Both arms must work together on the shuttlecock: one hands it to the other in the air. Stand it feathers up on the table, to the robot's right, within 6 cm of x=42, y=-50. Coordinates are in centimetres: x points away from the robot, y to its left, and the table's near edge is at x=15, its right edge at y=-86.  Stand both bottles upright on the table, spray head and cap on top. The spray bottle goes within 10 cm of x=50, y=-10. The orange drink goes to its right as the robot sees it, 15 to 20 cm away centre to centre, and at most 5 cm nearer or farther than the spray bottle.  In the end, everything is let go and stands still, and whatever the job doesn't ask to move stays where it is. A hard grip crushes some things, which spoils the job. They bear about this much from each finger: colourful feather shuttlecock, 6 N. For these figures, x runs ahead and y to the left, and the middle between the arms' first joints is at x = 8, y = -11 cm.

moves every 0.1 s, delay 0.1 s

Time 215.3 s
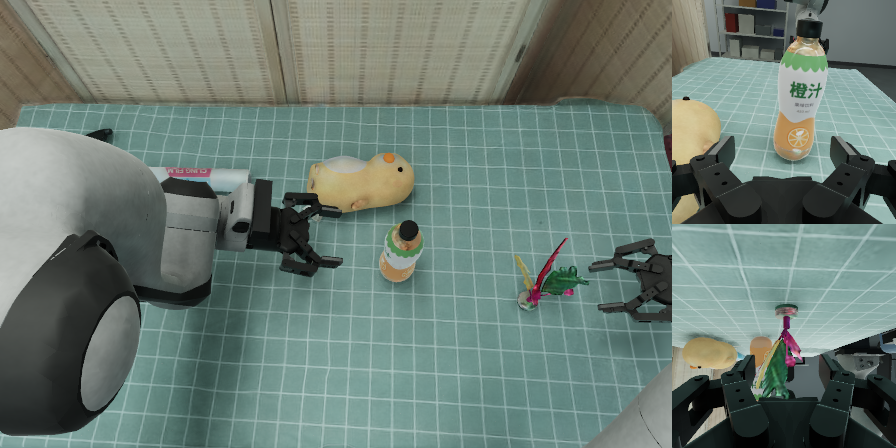C567 R611698303409542497503500400058e595585271 L501694325594533500504490401085e444570263

L469497511493494507500
L470496509493494507500
L468498509492493507500
L468498509492493507500
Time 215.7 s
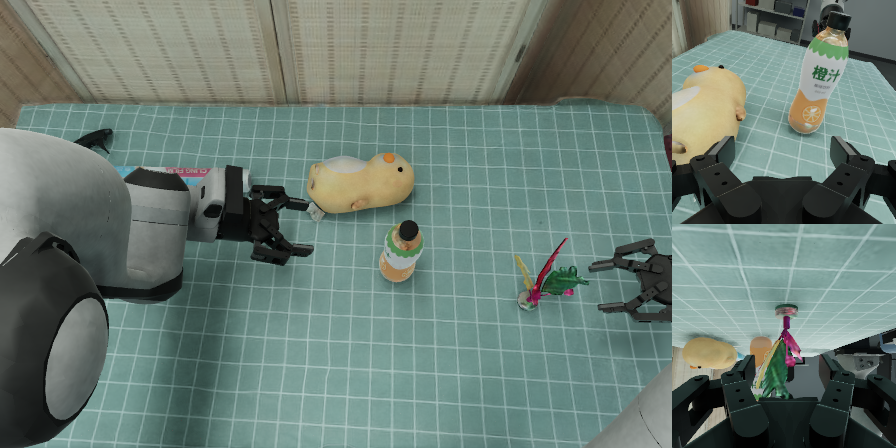C567 R611698303409542497503500400058e595585271 L489693329590542505514481403085e440567260

L469498509492494507500
L469498510492494507500
L469498511493493507500
L468497510493493507500
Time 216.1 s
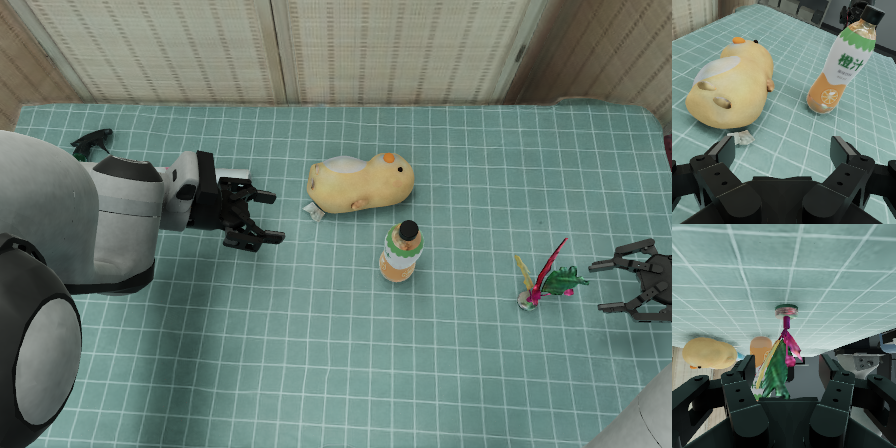C567 R611698303409542497503500400058e595585271 L475693334584553508526472408085e438565258

L468498509492493507500
L469498510492494507500
L469498511492494507500
L468498511492494507500
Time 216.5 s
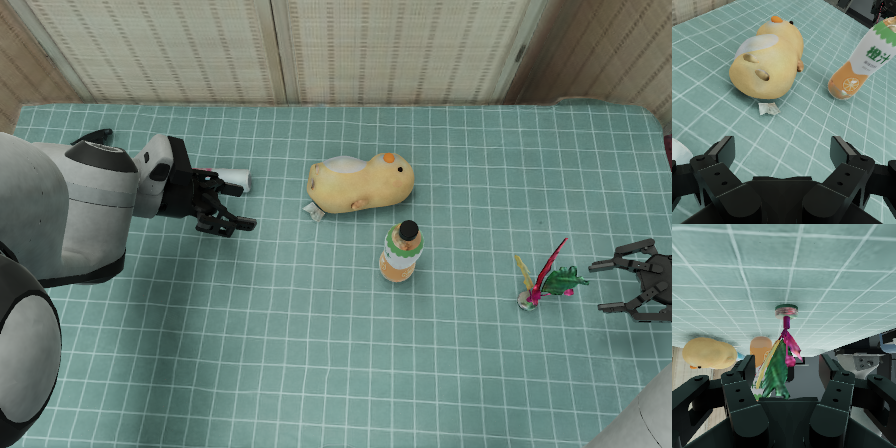C567 R611698303409542497503500400058e595585271 L461693339577563510539466415085e435564257

L468498510493494507500
L468498509493493507489
L468499510492493507489
L469499510492494507492
